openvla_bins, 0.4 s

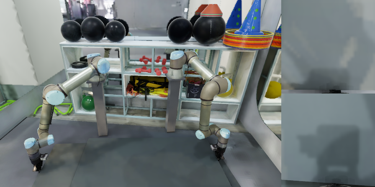R 685 589 1512, 1 89 45, -9 -45 89, 0. L -834 647 1411, 0 91 41, 9 40 -91, 0. Camera 349, 0 -89 -45

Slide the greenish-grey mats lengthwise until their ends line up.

164 131 118 128 128 128 0 128 128 128 128 128 128 0
